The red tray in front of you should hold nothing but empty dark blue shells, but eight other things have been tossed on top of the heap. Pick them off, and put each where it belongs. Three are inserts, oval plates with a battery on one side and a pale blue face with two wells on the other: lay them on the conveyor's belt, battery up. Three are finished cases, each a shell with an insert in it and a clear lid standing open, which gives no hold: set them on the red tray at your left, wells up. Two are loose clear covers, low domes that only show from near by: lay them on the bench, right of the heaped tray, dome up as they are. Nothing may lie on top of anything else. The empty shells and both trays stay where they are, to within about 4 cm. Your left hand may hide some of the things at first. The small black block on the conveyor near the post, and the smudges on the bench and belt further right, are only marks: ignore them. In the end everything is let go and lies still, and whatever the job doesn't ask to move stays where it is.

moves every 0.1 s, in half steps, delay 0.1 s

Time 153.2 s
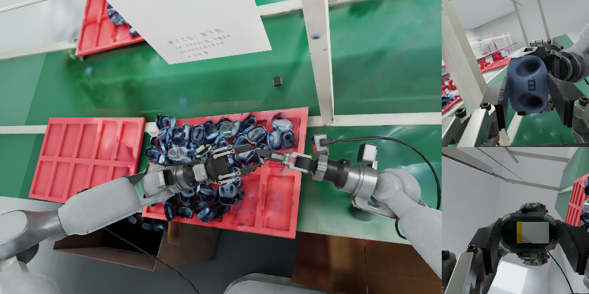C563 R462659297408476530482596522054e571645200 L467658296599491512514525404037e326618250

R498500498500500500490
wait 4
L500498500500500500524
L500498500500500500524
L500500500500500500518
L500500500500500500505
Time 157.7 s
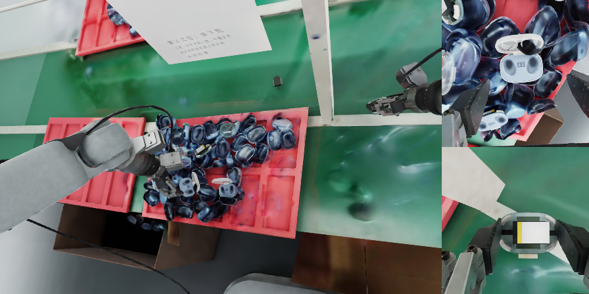C563 R535693331457582538588528537054e567595219 L400683290497599490535491407073e359549241

R528542550504502471490 L496502499e558472497
R516524528503500483490e472488534 L489500504
R512524522502500487490e472488532 L493500504
R521528526501500484490 Le544482493
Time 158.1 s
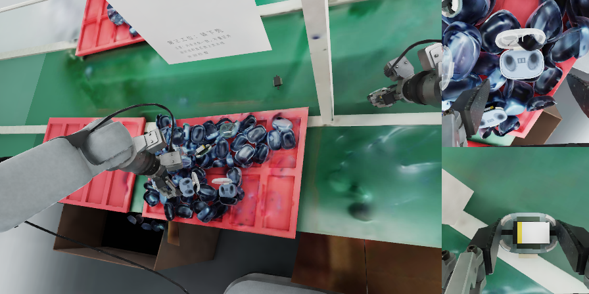C563 R539700339471587541592512538054e561594227 L399684289496599488536491407073e367546241

R514524528501500485490 Le558478493
R509518515500500492490 L490498502
R508516509501502496490 L492500502
R508518511501502496490e483496518 Le524492495
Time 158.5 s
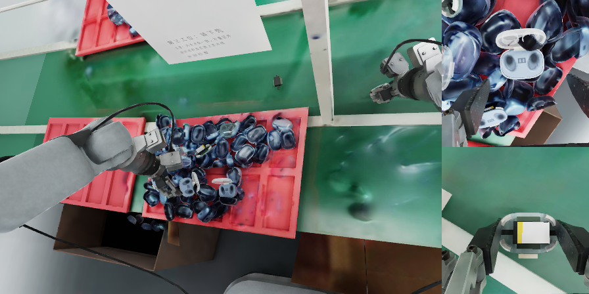C563 R542704344479588542593504538054e557594233 L399684290496599488536491407073e374543241

R504520509501500496490e480494520 Le528492497
R507516507 L494498501
R510510508499500496490
R505510507
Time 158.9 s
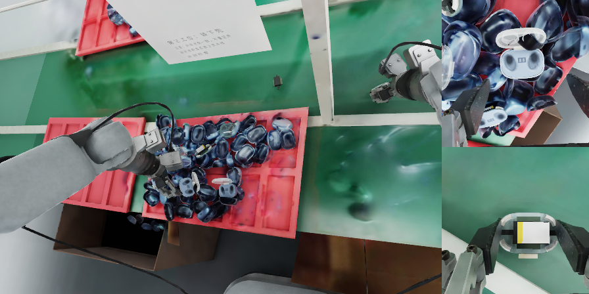C563 R542707346481589542592502538054e554594235 L399684289496599488536491407073e377542240

R503512504
R505514503
R503510504e488496511
R500504502e489492508
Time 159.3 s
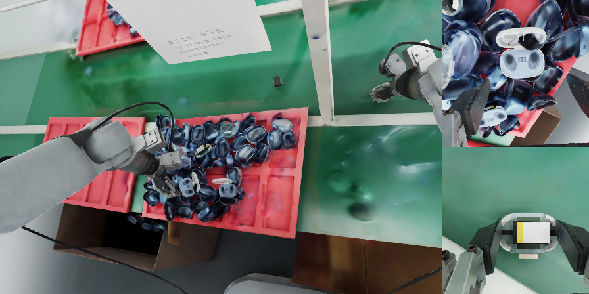C563 R542710347481589542592502538054e553595237 L399684289496599488536491407073e377542240

R506500499 Le510496498
R505494503 Le510496498
R503496504
R502498502
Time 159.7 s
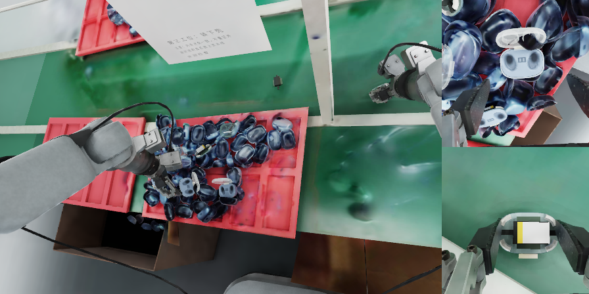C563 R542710347482589541592501538054e552595238 L399684289496599488536491407073e378542240

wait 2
R502500500 L500508500
R502504500 L500518500
R500512502 L500538498502500500500
R500518502 L501554496
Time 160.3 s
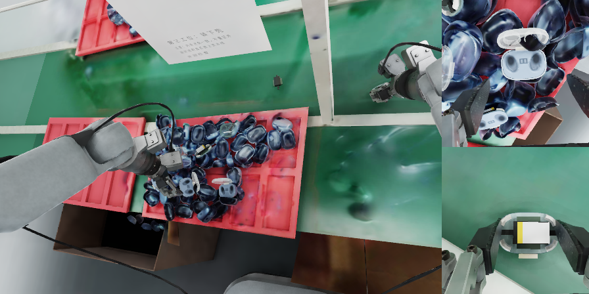C563 R543710347482589542592501538054e552595238 L398686290496599489536492407073e378543241

R498522498 L500556488
R498522500 L500552490500498498500
R498516500 L502540491
R498512500 L502532489
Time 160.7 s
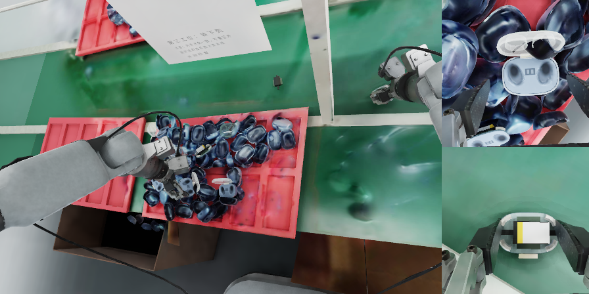C563 R543714347482589542592501538054e551597239 L398696290496599491537493407073e378547247

R496504503502500500518e491494506 L501522494
R496502503502500500518e489490506 L501514496
R500502498500500498514 L502506498498500498473
L502502500500500498473
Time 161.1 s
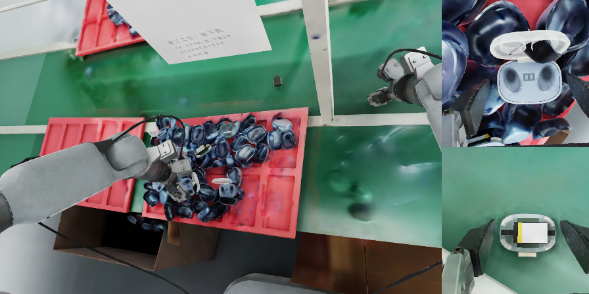C563 R543715348482589543593501538068e550597240 L398700289497599490537492408070e377549249

L502502502500500500480
L502502500500500500486
L502500500500502500486
L502500500500502500486
R500490498
R502478498
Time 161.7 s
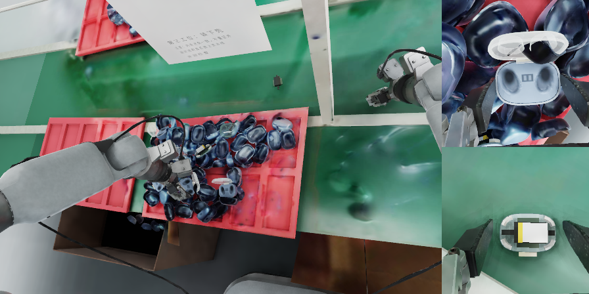C563 R542715347482589542593501538070e550596240 L398700288497599489537491408061e377549249

R503454495 L502492502
R507438493 L503484504
R505426493 L505458505
R502426491 L505438507
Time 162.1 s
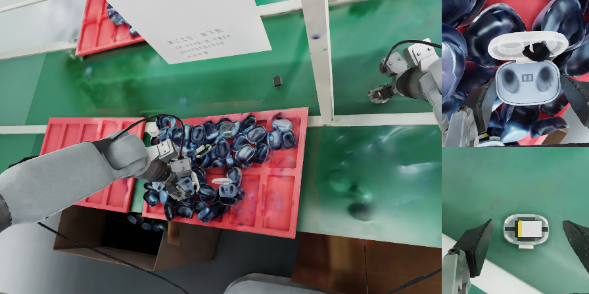C563 R543705346482589542593501538070e551590237 L398698288497599489537491407061e377548248

R503446493 L494430511
R503468495 L482430512
R501488496 L482454510
R501496496 L462472512
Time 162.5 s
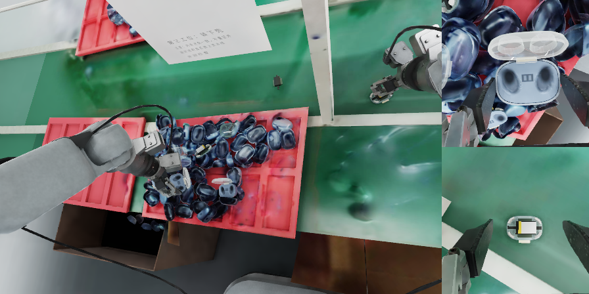C563 R543695346482589543593500538070e552584234 L397685290497599489536491407061e376542240

Re487488507 L438480508
Re485488509 L441484510
L441488512
L435490511
